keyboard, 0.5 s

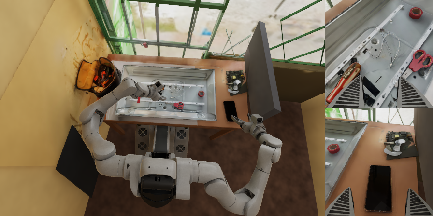R 549 1101 322, -7 71 70, 99 0 10, 107. L 5 1131 495, 42 86 30, 56 1 -83, 71. Camera 1236, 0 95 33, 100 0 0

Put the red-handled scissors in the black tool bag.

R> z2 L> d35 r1 s27 k1 q12 j2 z11
